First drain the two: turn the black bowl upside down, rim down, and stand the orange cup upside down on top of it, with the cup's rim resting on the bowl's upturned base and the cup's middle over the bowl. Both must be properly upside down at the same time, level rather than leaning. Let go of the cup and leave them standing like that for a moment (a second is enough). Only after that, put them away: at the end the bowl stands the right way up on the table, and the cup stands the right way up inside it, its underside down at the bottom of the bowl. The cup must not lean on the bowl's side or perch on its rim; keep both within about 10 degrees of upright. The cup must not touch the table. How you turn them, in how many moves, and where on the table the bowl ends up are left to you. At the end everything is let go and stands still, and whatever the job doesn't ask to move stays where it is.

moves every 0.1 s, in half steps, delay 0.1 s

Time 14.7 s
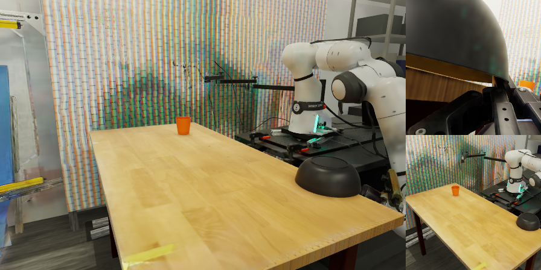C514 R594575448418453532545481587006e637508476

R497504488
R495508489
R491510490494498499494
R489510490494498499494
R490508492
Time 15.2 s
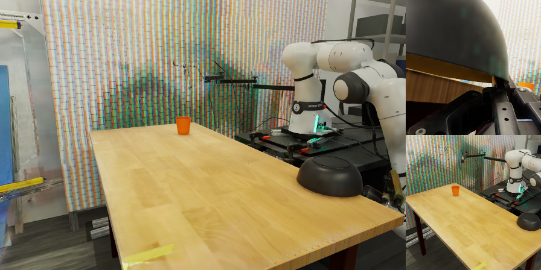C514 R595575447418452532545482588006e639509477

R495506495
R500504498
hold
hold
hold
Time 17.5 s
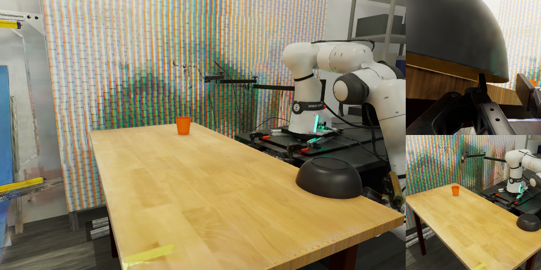C514 R594576446418453533545483588036e639510478

R549546498567528453500
R552548496563526448500
R547532491554520450500
R540516488548518451500e514452488
R535492490536520461500e511446487
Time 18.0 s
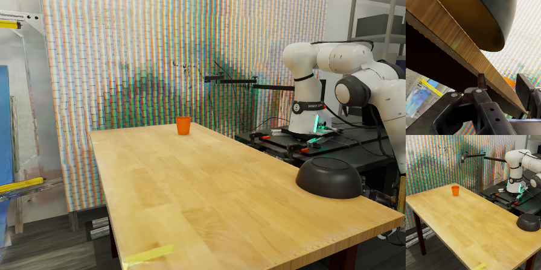C514 R602584448412465532547443567036e641510478

R531472492527522469500
R529460499520524479500
R526460506515526486500
R524458515509522494500
R524454521504520499500
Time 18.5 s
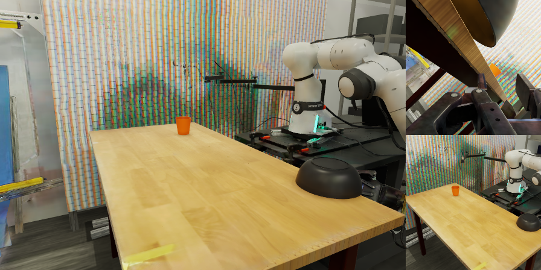C514 R607581449413474541546429553036e642504477

R519450526494514508500
R514446532483508516500e504458493
R506440534477502522500e504446491
R498432535476498526500
R494438528482496519500
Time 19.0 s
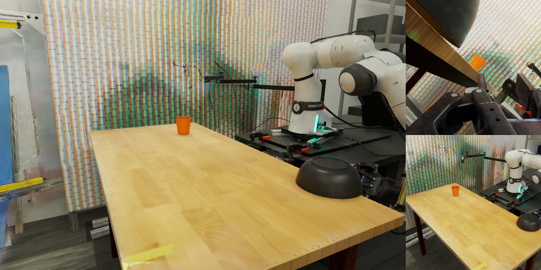C514 R610575455418472550555436554036e641500476

R492446525488496511500
R485448532486496501500
R475450543481496496500
R461448559473498490500
R449442572470498487500
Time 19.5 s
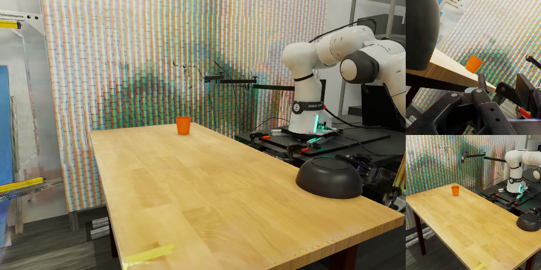C514 R608569460420472553559447561036e639489474

R437438587466500486505
R429434599463502484505
R416434611459504485512
R407436619458506488508
R393438629458510488514
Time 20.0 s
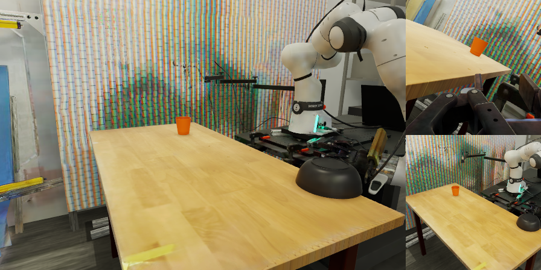C514 R597563474421489560558457569047e626465474

R384442635458514488507
R373446638458518489513
R362450636459520491507
R348458629462520495514
R339464625464520496508
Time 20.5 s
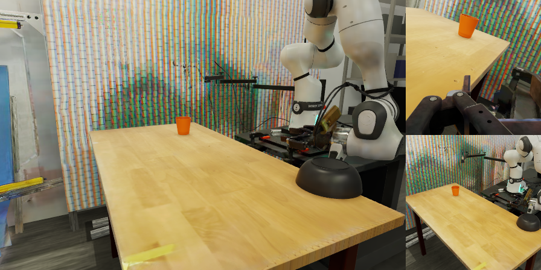C514 R575556497430507571567472569065e609440485

R336472620467522498514
R335478616471522499507
R333484610473524500513
R332490604478524501506
R330496599480524501506
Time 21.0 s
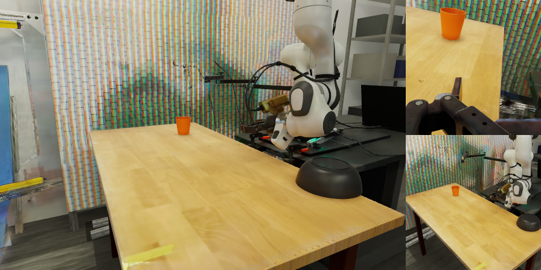C514 R544553521446519582581486557084e594426501

R328500595484524500500
R324504588487524499500
R318508581490524500500
R314518582492524502500
R312528582494524501500
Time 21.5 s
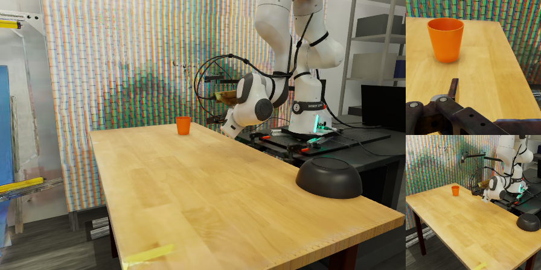C514 R514552543464527589592495538087e580426511

R327542583497522503500
R338552580499520502500
R375552561500514500500
R406550543500508498500
R440538515
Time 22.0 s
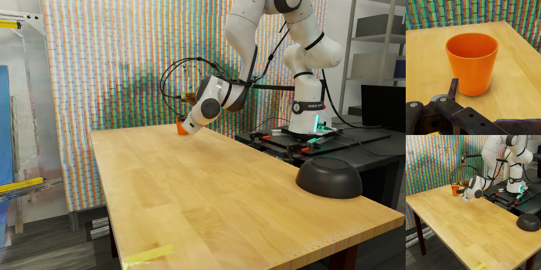C514 R487557561479530593598502521087e565436515

R462524495
R476512485501496494500
R482506484501496494500
R484502485501496494500
R487502487501496494500
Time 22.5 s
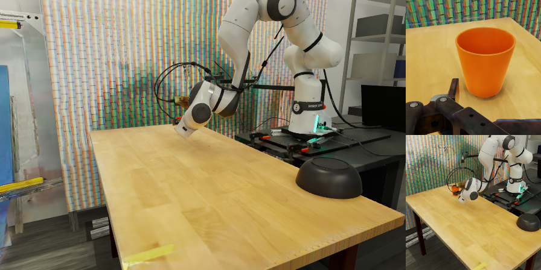C514 R483561563481530594598502519087e561441515

R491502490
R497504495
hold
hold
hold
